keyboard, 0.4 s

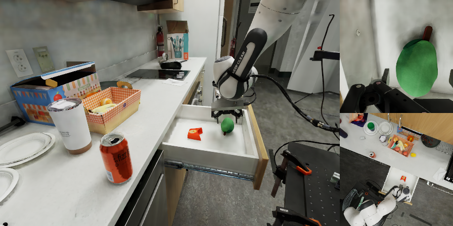R 286 462 757, 20 98 9, -94 17 29, 88. Camera 543, -2 46 89, 100 4 0

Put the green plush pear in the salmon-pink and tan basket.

> d2 f12 w1
